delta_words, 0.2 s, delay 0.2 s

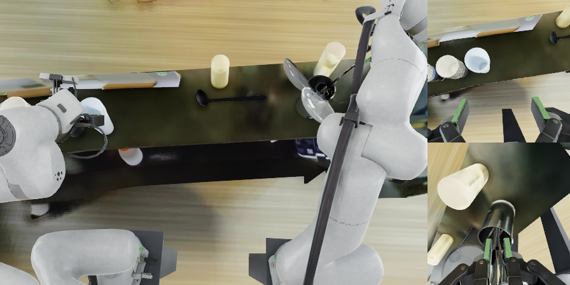R 521 916 630, -29 96 0, 63 19 -75, 21. L -353 792 354, 2 87 49, 100 1 -6, 91. Camera 1188, 1 94 33, 100 -1 0

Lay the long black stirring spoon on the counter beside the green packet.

R left 11 down 18 near 5 ccw 2 tipleft 1 open 1
